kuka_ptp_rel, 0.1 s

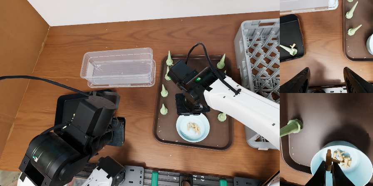R joints 46 102 74 -55 -5 37, 240 1 100, 2 15 -99, 14 -98 -15, 8. L joints -29 45 64 -83 -12 -23, 150 205 249, 50 -3 -87, -6 -100 0, 43. Camera 40 24 754, 37 22 -91, 10 -98 -19

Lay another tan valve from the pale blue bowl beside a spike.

R: PTP_REL {A1 -2.15, A2 3.26, A3 2.74, A4 2.73, A5 -0.38, A6 -5.47}
R: GRIP(2.7)
L: GRIP(44.0)
